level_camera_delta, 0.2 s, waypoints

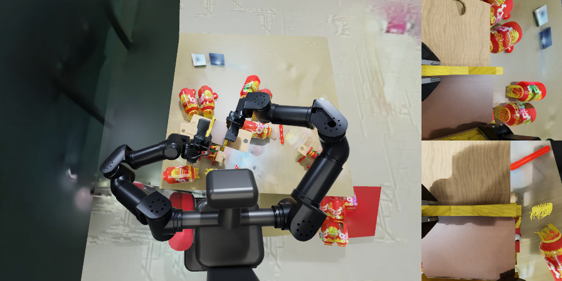R 101 976 408, -12 99 4, -93 -13 34, 12. L -27 977 355, 24 77 59, 94 -3 -34, 14. Camera 1326, -1 95 32, 100 1 0

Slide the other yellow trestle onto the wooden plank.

R500500500500500500488 L502498498500501499515
